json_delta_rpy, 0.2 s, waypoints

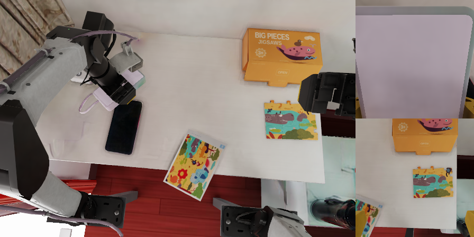R 271 -280 310, 47 1 -88, 2 -100 -1, 94. L 348 184 65, 4 -13 -99, -66 -75 7, 72. Camera 97 -7 698, 26 2 -97, 8 -100 0

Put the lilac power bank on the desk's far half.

{"right": {"position": {"x": 0.2, "y": 0.0, "z": 0.2}, "rotation": {"roll": 0.0, "pitch": -0.1, "yaw": 0.0}}, "left": {"position": {"x": 28.0, "y": -32.3, "z": 10.2}, "rotation": {"roll": -1.0, "pitch": -2.4, "yaw": -9.0}, "grip": 0.65}}
